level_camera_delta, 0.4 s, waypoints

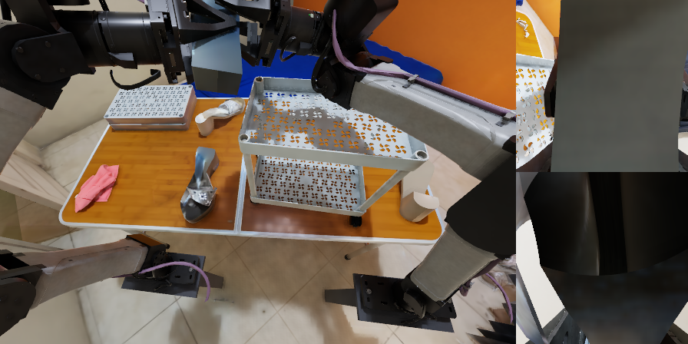R -62 137 343, -97 -25 -5, -26 91 32, 50. L -56 154 311, 94 19 29, 27 -92 -28, 44. Camera 620, -5 86 51, 100 5 0

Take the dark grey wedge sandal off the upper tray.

R499504502500500499501 L499500500500501500456
